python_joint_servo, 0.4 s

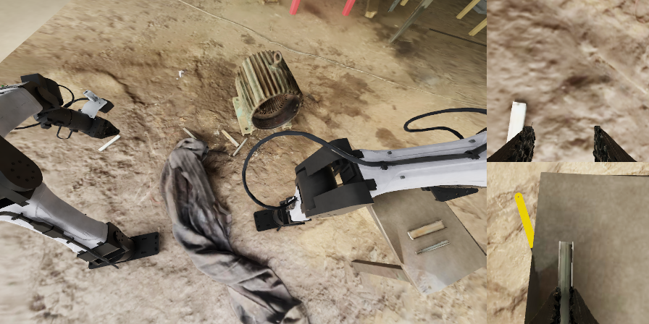R joints -97 76 92 -77 -14 -11, 8 -557 296, 19 -49 -85, -98 -15 -13, 8. L joints 15 112 86 -51 24 49, 420 308 95, 31 -35 -89, -62 -78 9, 41. Camera -43 -46 651, 41 -18 -90, -20 -97 10
right.servo_j([-1.697, 1.327, 1.603, -1.346, -0.253, -0.185])
right.gripper.move(0.008)
left.servo_j([0.269, 1.949, 1.504, -0.891, 0.425, 0.862])
left.gripper.move(0.041)

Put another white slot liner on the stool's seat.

right.servo_j([-1.934, 1.433, 1.612, -1.261, -0.200, -0.377])
right.gripper.move(0.000)
left.servo_j([0.381, 2.110, 1.682, -1.038, 0.238, 1.172])
